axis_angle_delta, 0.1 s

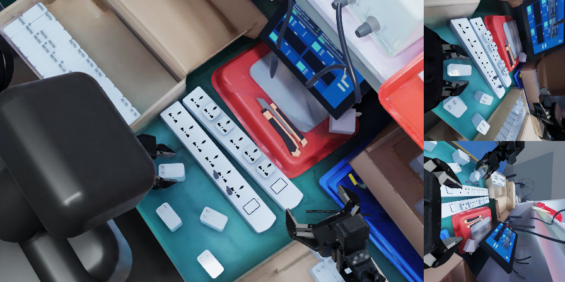R 389 -153 168, 18 91 -38, 98 -19 0, 107. L 196 72 74, 62 -38 -68, -52 -85 0, 54. Camera 128 -190 1200, 15 22 -96, 82 -57 0

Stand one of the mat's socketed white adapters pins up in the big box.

right position: 0.0 0.0 0.0; rotation: -0.53 0.11 -0.84 0.1
left position: 1.2 -0.7 -2.4; rotation: 0.65 -0.16 0.75 0.5; gripper: 5.4
